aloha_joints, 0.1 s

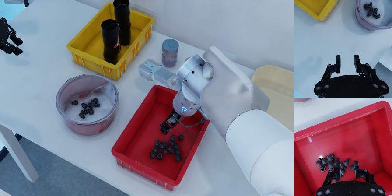R joints 96 28 -112 -80 60 48 36, 479 -73 65, 7 25 -97, 96 -26 0, 28. L joints -45 76 34 -99 -24 52 -70, 424 356 183, 30 -36 -88, -77 -64 0, 27. Camera 33 -265 853, 50 30 -81, 51 -86 0
[-0.789, 1.331, 0.600, -1.732, -0.415, 0.910, -1.220, 0.39, 1.675, 0.490, -1.958, -1.402, 1.049, 0.834, 0.625, 0.39]

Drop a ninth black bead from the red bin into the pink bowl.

[-0.789, 1.331, 0.600, -1.732, -0.415, 0.910, -1.220, 0.39, 1.672, 0.494, -1.962, -1.398, 1.047, 0.832, 0.626, 0.39]
